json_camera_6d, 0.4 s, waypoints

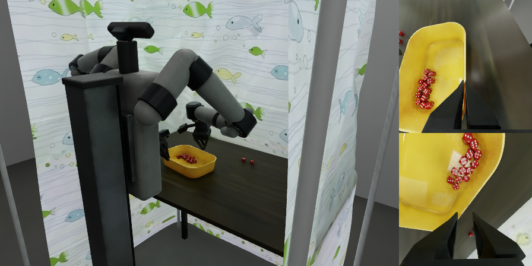R 20 59 1381, 11 87 48, 22 -49 84, 29. L -141 111 1333, 56 82 -13, -71 40 -58, 3. Camera 616, 0 -94 -34
{"right": {"position": [0.020, 0.059, 1.381], "rotation": [-0.970, -0.016, 0.243, 0.219, -0.491, 0.843], "gripper": 0.029}, "left": {"position": [-0.141, 0.111, 1.333], "rotation": [0.422, -0.414, -0.807, -0.712, 0.399, -0.577], "gripper": 0.003}}

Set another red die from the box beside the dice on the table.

{"right": {"position": [-0.018, 0.090, 1.388], "rotation": [-0.982, 0.053, 0.182, 0.137, -0.469, 0.873], "gripper": 0.030}, "left": {"position": [-0.142, 0.113, 1.331], "rotation": [0.424, -0.415, -0.805, -0.715, 0.392, -0.579], "gripper": 0.000}}
